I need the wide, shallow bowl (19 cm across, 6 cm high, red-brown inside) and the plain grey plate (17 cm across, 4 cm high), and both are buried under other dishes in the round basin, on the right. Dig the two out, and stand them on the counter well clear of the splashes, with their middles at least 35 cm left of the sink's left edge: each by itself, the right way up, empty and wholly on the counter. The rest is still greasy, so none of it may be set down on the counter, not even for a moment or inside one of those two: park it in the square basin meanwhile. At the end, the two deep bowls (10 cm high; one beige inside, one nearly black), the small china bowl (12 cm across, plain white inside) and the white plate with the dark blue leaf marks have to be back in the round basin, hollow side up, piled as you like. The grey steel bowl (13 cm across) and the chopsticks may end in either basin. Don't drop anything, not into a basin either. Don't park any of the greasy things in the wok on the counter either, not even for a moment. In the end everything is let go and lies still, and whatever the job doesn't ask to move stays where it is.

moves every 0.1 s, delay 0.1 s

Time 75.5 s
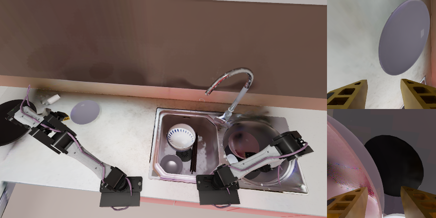C558 R626778337497588547502547412041 L369716366539581544547441566040

L497451512514498506500
L497451512514498506500
L497452512514498506500
L498455512513498505500
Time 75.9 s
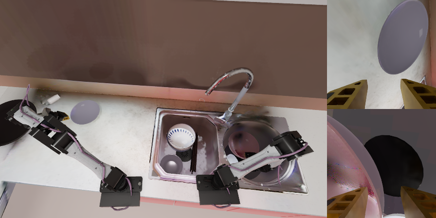C558 R626778337497588547502547412041 L368714366537581545548441565040

L500463511511499503500
L502477509508499501500
L503491506505499498500
L503500503502499497500
